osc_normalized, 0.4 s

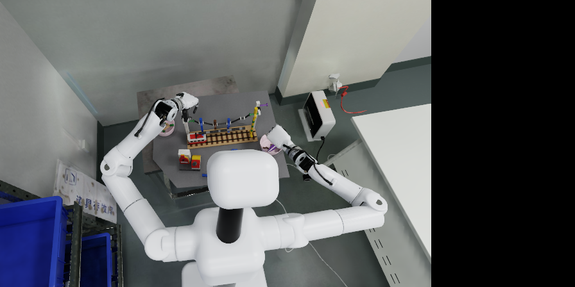R 458 -291 97, 38 7 -92, 70 63 33, 34, tips -39 123 190, -44 175 207, -50 121 152, -70 125 143, -91 131 136. L 532 86 257, -4 -16 -99, 86 -50 4, 22, tips 22 100 201, 22 158 213, 33 118 159, 55 122 155, 77 127 151. Camera -101 28 1124, 48 -3 -88, -11 -99 -2

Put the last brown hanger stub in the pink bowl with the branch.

[0.000, 0.000, 0.000, -0.002, 0.004, 0.000, 0.15, 0.000, 0.000, 0.000, 0.000, 0.000, 0.000, 0.000, 0.000, 0.000, 0.000, 0.000, 0.000, 0.000, 0.000, 0.000, 0.052, -0.437, -0.210, -0.138, 0.169, -0.296, 0.46, 0.000, 0.000, 0.000, 0.000, 0.000, 0.000, 0.000, 0.000, 0.000, 0.000, 0.000, 0.000, 0.000, 0.000, 0.000]
